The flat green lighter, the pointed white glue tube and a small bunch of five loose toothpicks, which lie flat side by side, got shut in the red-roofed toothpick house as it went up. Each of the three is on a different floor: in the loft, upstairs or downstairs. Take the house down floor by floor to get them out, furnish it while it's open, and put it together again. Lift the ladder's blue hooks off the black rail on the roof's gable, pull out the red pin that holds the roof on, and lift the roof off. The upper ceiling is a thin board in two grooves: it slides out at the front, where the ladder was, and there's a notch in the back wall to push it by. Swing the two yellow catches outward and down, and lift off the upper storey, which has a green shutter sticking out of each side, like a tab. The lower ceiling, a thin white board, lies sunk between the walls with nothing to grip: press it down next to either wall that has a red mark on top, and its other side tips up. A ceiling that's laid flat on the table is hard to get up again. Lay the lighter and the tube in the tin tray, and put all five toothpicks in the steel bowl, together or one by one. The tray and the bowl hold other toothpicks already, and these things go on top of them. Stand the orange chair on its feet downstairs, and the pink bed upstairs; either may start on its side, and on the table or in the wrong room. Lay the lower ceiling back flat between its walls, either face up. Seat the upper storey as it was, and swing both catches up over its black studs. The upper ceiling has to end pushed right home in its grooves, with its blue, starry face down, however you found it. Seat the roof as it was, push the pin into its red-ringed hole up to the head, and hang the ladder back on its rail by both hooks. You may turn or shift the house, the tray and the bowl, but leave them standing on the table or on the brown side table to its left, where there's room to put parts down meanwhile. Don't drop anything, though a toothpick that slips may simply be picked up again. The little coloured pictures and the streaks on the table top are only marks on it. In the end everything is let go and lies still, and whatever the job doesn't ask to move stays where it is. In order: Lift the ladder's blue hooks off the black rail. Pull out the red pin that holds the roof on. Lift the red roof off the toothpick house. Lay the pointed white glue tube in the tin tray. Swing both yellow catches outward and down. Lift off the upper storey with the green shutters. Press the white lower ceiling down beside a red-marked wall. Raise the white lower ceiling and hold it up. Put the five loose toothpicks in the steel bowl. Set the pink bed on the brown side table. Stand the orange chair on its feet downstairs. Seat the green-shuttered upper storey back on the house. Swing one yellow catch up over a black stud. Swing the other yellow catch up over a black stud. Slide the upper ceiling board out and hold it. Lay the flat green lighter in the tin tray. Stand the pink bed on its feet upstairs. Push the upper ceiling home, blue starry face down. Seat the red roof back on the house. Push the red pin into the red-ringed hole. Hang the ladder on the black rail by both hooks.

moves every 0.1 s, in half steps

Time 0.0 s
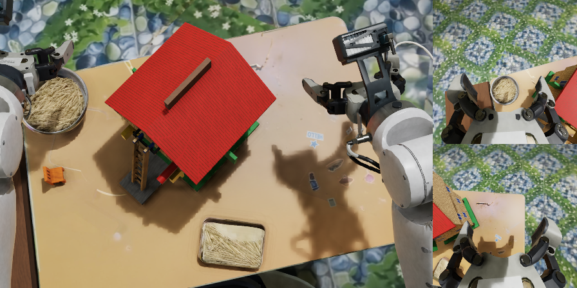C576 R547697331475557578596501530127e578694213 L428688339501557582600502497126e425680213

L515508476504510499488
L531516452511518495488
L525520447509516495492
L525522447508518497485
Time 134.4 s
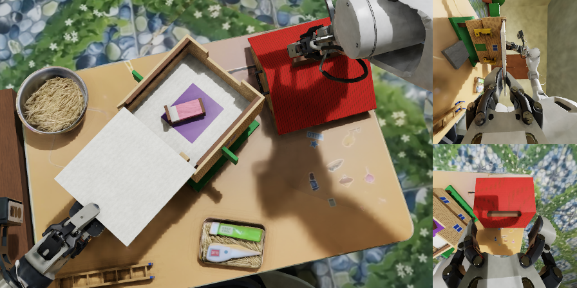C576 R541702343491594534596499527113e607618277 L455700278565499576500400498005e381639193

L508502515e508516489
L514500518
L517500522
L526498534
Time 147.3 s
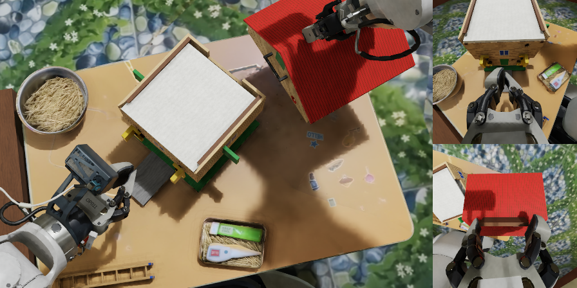C576 R540673338484593532587499549098e613609271 L468709292560542568575500434000e382643199

R439424474502476502490
R416458467502480500490
R391502453498482500490
R376524449498482500490
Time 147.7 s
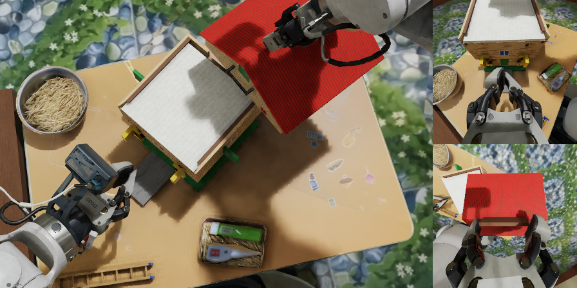C576 R525663331478593530579499561098e606605275 L468709292560542568575501434000e382643199

R368538446498480500490
R368536446500480500490
R370536447500482500490
R370536447498482500490e400532539
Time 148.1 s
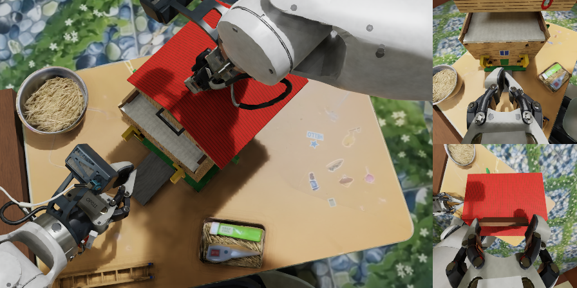C576 R498671321475593527570499571098e589605284 L468709293560542568575501434000e382643199

R421522469498490500490e438530524
R471508488
R499498504
hold
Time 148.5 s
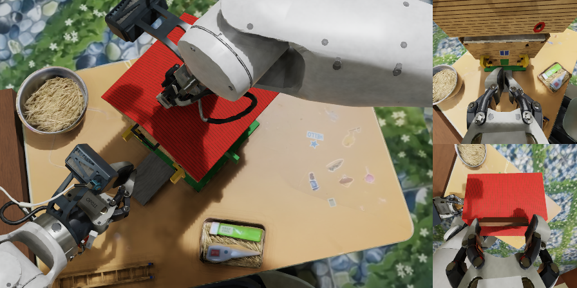C576 R489673317474593525567499574098e582609287 L468709293560542568575501434000e382642199

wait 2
R499508504 L464518465480496515514
R501516508501500504490 L429538428459494533510
R501526506 L417538412452496540516
R504532499 L421536413453494538509
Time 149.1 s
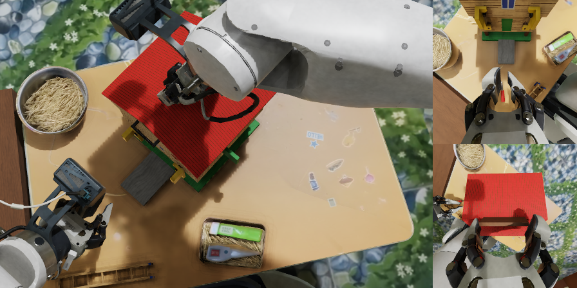C576 R489676318472593526567500574098e583611287 L454718278544572553578499437014e378632196

R501530496 L420534417453494538515
R500528498 L420534417453494538511
R502524498 L455516456475498523506
R502520498 L491500491495500505500
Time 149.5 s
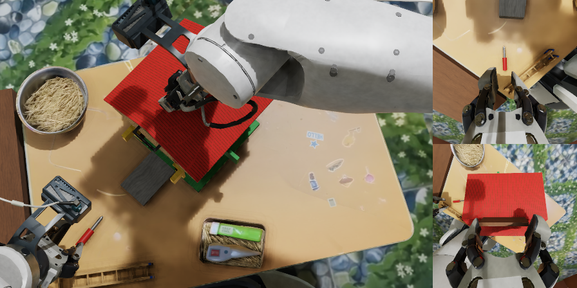C576 R489680318472593525567500574098e582614287 L442724266525591534580500440027e377627196

R502516500
R502516500
R502512500500500500516
R502506500500500500516
